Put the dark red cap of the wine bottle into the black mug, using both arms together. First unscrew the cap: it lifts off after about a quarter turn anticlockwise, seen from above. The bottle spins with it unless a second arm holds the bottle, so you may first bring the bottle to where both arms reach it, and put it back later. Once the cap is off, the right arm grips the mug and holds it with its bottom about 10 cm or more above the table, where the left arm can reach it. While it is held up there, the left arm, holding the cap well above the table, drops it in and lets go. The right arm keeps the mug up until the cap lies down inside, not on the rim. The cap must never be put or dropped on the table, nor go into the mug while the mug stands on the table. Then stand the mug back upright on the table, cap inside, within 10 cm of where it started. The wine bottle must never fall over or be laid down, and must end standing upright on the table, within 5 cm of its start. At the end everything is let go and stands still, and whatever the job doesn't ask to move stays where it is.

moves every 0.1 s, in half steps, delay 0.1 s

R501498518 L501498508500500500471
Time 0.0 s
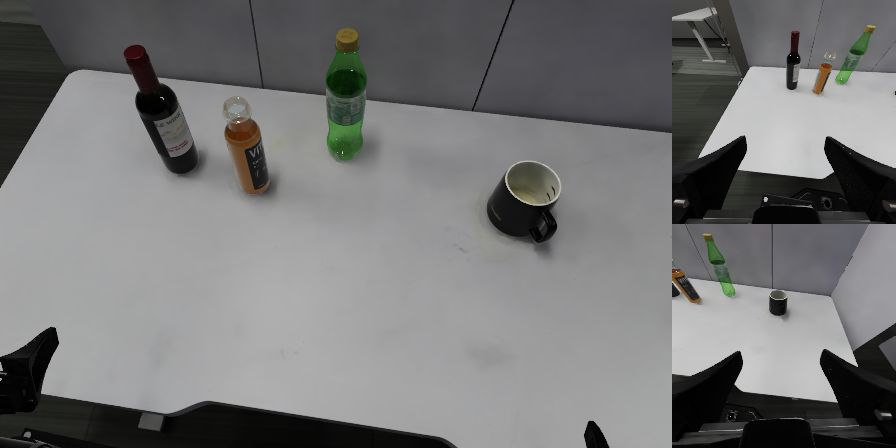C560 R573613267507550586600494495100 L418612290506558581600501492099

R504498535503500500500 L504496518500500500471
R508496586508500499500 L510486550497502500484
R511496626513500500500 L516478579
R510498657517498498500 L522468614497504500500
R507498668521496496500 L528456636499504502500
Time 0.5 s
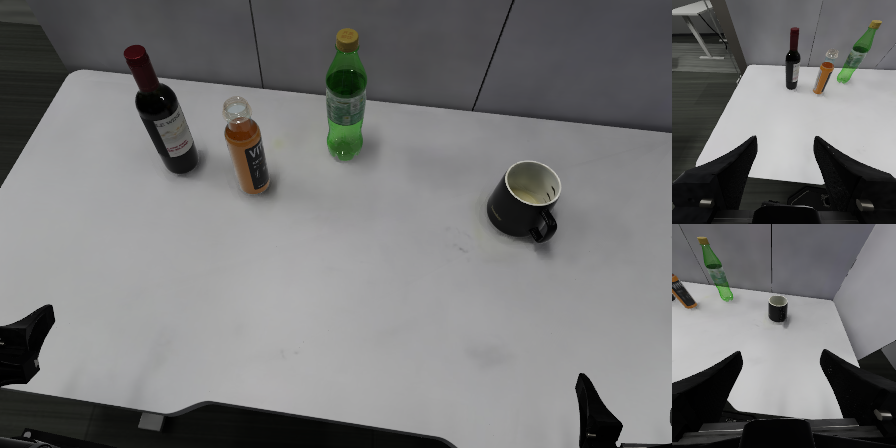C560 R574614281507548587600495495100 L420612298506562578600502491071

R477504665522484494500 L532448651500506500500
R447508658522472491500 L536446659502508501500
R407514635520458493500 L531450663502512501500
R380514618519450494500 L530454664500514500500
R355508594517446500500 L521456663499516502500
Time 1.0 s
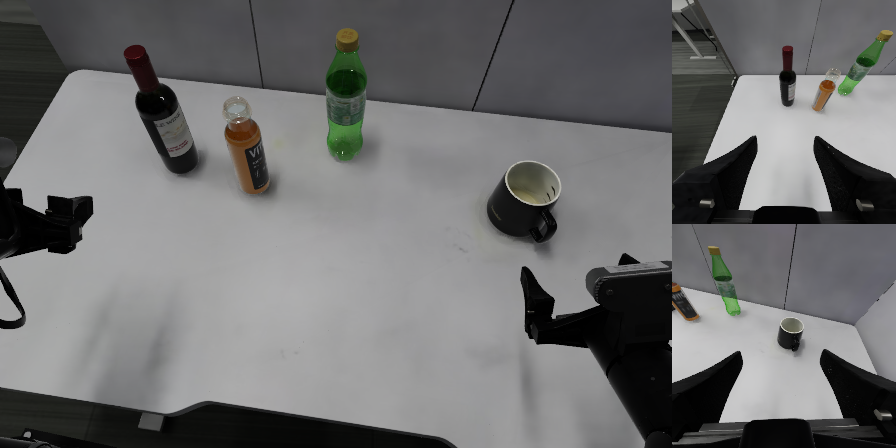C560 R566619312493541591599491512100 L426605327508567574599504486071

R341510576515442504500 L518460660497516500500
R334512556514442508500 L512466654497516500500
R331518543513444510500 L512470644497518498500
R327522531510444513500 L511478623494518498500
R328526524508446513500 L511484606492516497500
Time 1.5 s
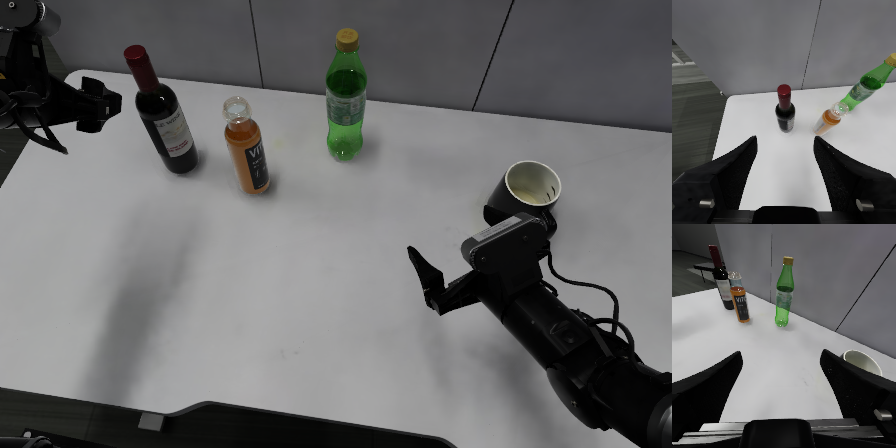C560 R533625325457535583587492549100 L428600360516570569596504474071

R328530514505446516500 L509488582495514496500
R328536509505448516500 L508492563495510496500
R336540505502452517500 L507494540497508498500
R343544503504456515500 L506494525
R369540502502464514500 L503492512
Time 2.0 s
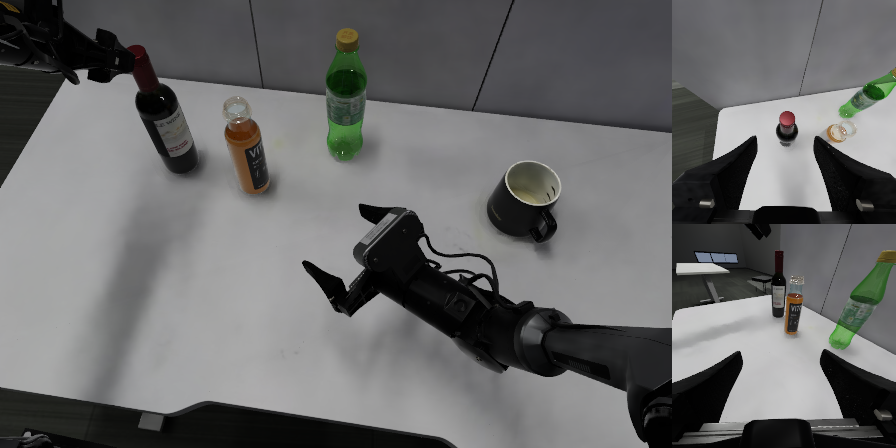C560 R499635329427529562565498576100 L429599375522573565594502466071

R392536504503470512500 L502492507
R428522503503480510500 L502492504
R455510504502488507500 L502492504
R477500500504494505500 L502492504
R487494500502496504500 L502494504
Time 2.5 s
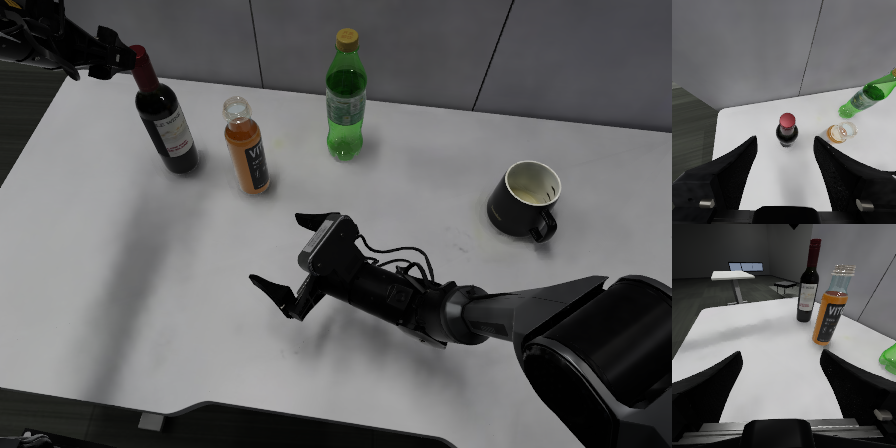C560 R482643329417525550552501585100 L430599375522574564594502466071

R493492500 L502494504
R494492501 L503494502
R494494501 L503494502
R494492501 L502494504
R496492502 L502494504
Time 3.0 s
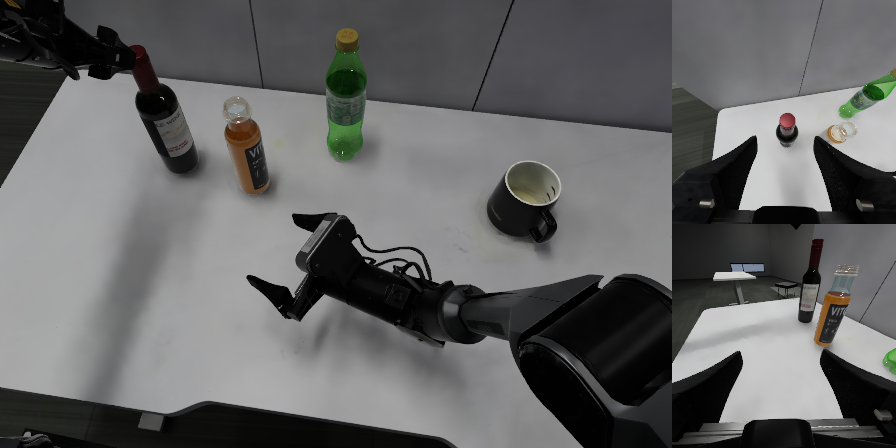C560 R481643329417525549551501586100 L430599375522573564594502466071

R496494502 L502494504
R494494501 L503494502
R496494502 L502494504
R496494502 L502494504
R496494502 L503494502
R496494502 L503494502
R496494502 L502494504
R496494502 L502494504
R497496500 L502494504
L502494504
L503494502
L503494502
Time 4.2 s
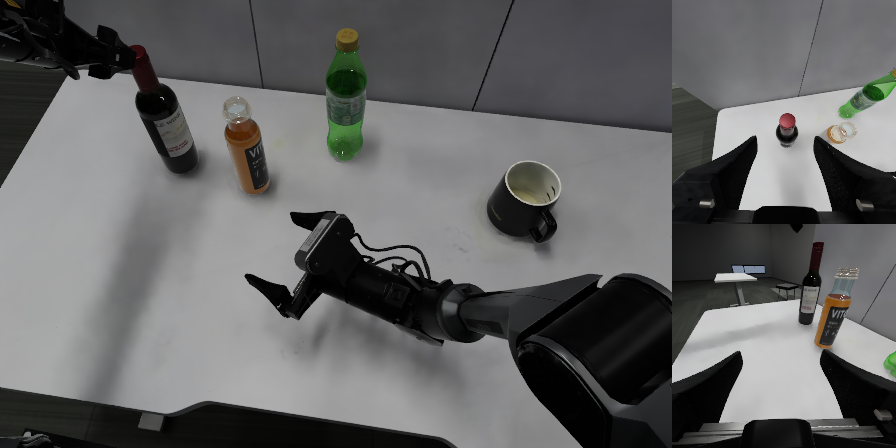C560 R481642329416524549551501586100 L430599376522573564594501466071

L502494501
L502496501
L502496501
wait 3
L502504507
L506510512
L510524523
L514534535
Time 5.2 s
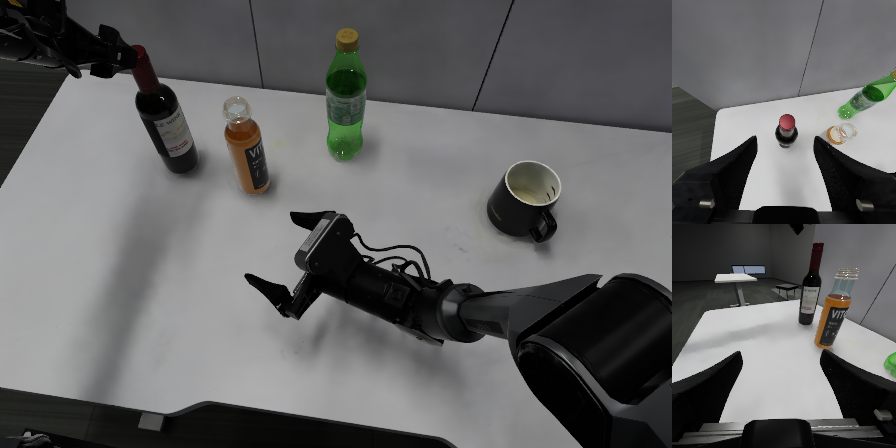C560 R481642329416523549551501586100 L430600376523574563594500466071

L519540544
L523540547
L522534541506500499484
L521526536506500499484
L517514528506500499492
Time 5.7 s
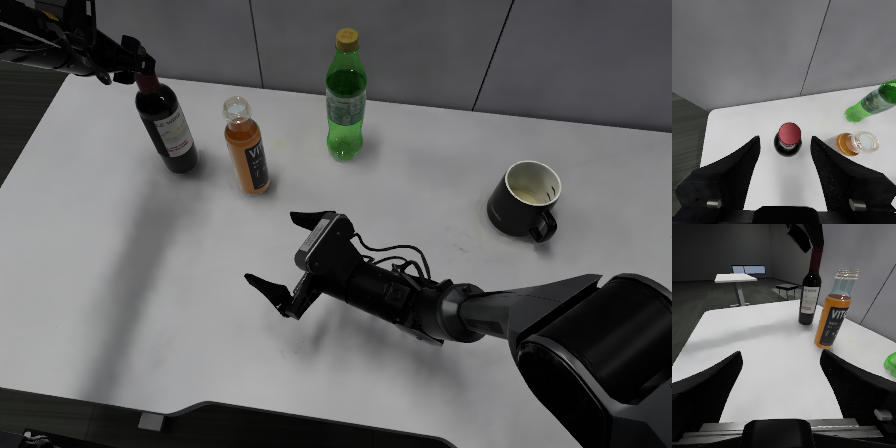C560 R481642329416523549551501586100 L432610384522575563594500466060

L513506520
L510498513
L510494507
L509492504504502501460
L509492504504502501460
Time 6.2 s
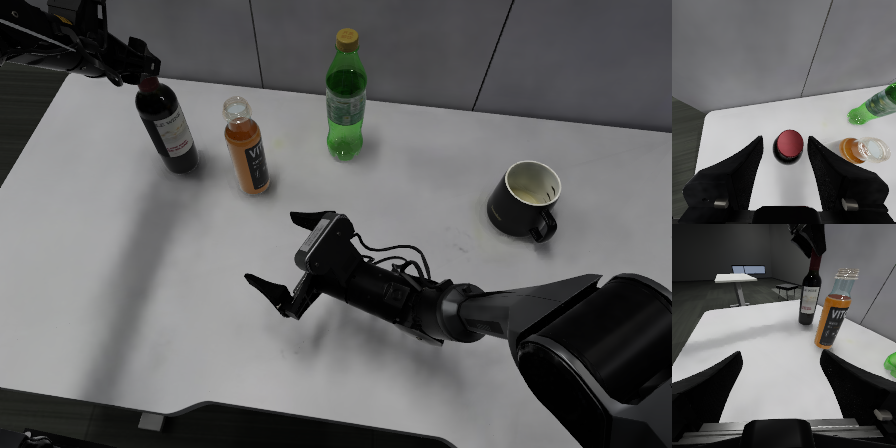C560 R481642329416523549551501586100 L433612386522574563594500466049

L509494504504502501460
L506494505503500500472
L506494505503500500472
L506494505503500500472
L506494505
L506494505
L505480506508500499490
L506468509511500498490
L504444511514500498490
L504422511517498498490
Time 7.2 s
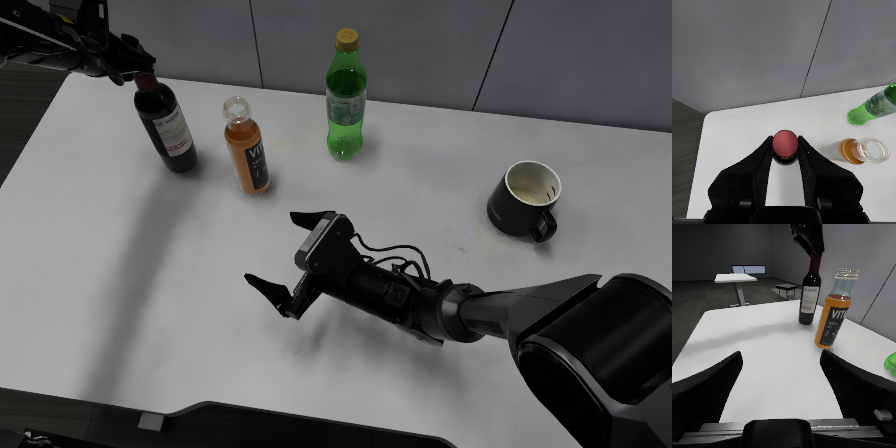C560 R481642329416523549551501586100 L433612386523574563594500466029

L510406490517506498490
L516388469517514498490
L526396435518530499490
L537406408522542497490
L545424393522550497490
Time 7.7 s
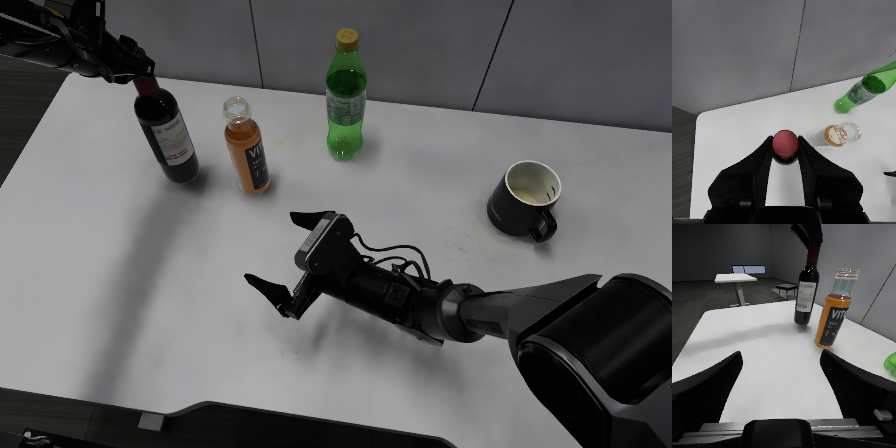C560 R481642329416523549551501586100 L437608378530576557589499454029

L551446388518552496490
L564456391516552495490
L572456394515552494490
L577456407515548494490
L582456417515546494490
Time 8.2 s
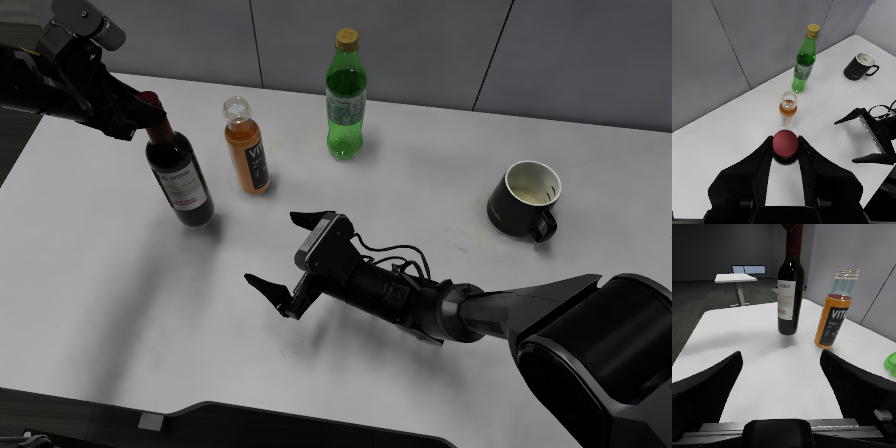C560 R481642329416523549551501586100 L447606356551575542566498425029

L580462430515540494490
L574468438513536492490
L551484458512522491490
L532498477512512491490
L519504492510504493490
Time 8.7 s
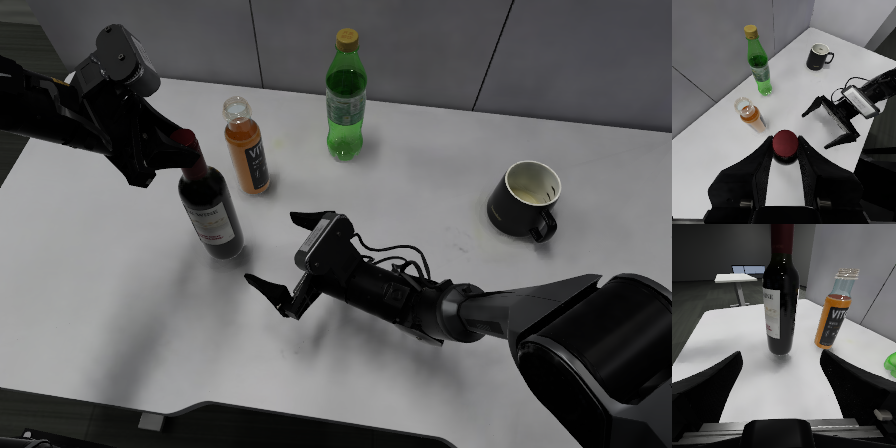C560 R481642329416523549551501586100 L459607343561574529545498411029

L512504504512500494490
L510496507512498494490
L510494507509498494490
L508494503506498495490
L506500499502500497490
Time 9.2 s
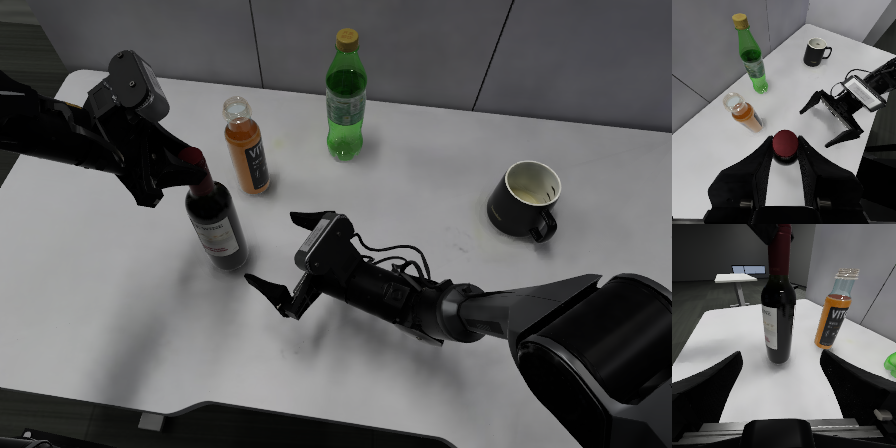C560 R481642329416523549551501586100 L460612342562573528543499410029

L506500499
L506498499
L504498498
L504498498
L506498499
L506498499
L504498498
L504498498
L504498498
L504498498
L504498498
hold
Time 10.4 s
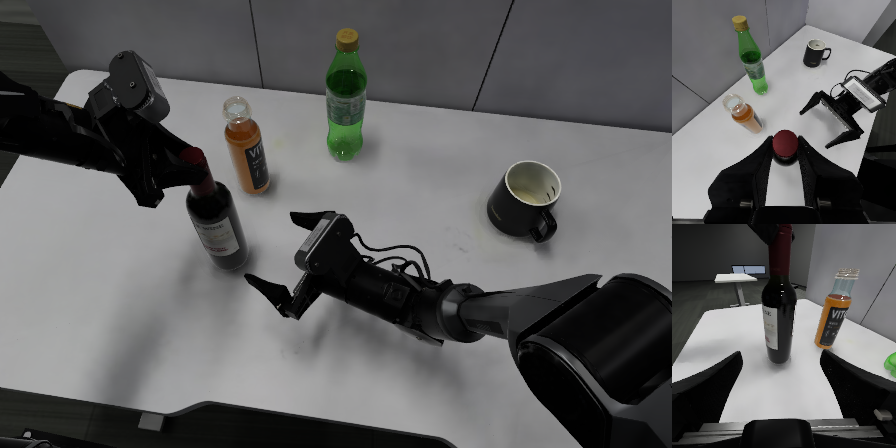C560 R481642329416523549551501586100 L460612342562573529542499409029

hold
hold
hold
hold
R488504506 L500500500
R476506512 L500502500
